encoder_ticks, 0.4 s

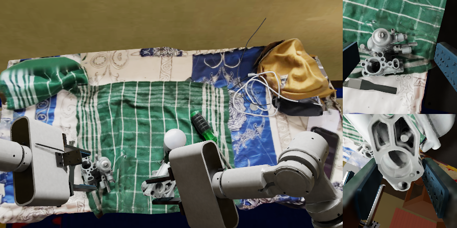R joints -63 82 56 -90 50 81 106, 384 -22 157, 8 63 -77, -91 -26 -31, 37. L joints -118 -85 140 -94 -40 84 23, 437 130 139, 4 -46 -89, -98 -20 6, 73. Camera 286 -10 865, 36 -7 -93, -5 -100 6
1328,2985,2690,1019,2615,2964,3253,37,705,1086,3637,980,1594,3001,2310,73

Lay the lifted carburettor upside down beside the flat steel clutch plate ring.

1226,2890,2751,1069,2918,2797,2753,0,865,1095,3452,839,1503,2922,2111,62
